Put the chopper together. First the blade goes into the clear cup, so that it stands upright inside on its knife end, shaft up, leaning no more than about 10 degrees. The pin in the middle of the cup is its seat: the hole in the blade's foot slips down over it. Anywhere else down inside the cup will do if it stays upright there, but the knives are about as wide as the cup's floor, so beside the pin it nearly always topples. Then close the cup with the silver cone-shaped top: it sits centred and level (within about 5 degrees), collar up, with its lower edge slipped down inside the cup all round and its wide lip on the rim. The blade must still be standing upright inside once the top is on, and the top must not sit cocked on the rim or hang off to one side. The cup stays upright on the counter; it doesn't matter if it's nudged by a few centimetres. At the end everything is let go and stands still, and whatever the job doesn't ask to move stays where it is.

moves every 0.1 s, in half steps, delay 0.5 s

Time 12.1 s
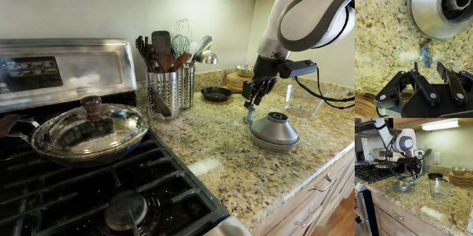C528 R566563392491598516413500450047e621431301

R502500495
R500498496
R501498497
hold
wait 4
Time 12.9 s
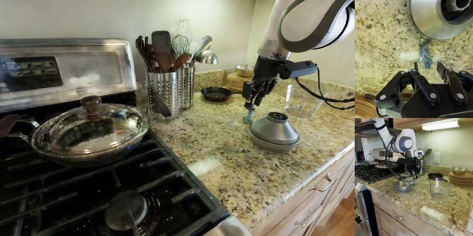C528 R566563392491598517413500451047e621431301

hold
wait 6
R500500500500500500460
R500500500500500500460
R500500500500500500460
